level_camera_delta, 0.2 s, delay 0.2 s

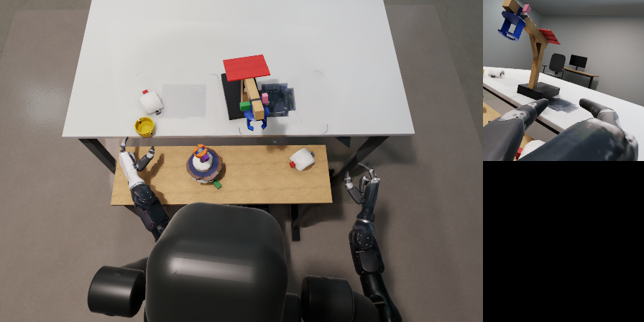R 355 939 353, -58 -14 80, 81 -22 55, 35, tips -1 86 169, 6 142 174, -6 102 117, -26 105 118, -44 107 116. L -363 1055 493, 29 16 94, -94 -14 31, 86, tips -7 55 180, -6 158 187, 9 98 122, 27 101 123, 45 104 119. Camera 1085, 0 93 37, 100 0 0

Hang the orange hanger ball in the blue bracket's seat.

R500500500500500500506t500500500i500500500r500500500l500500500 L500502524511494484505t500500500i500500500
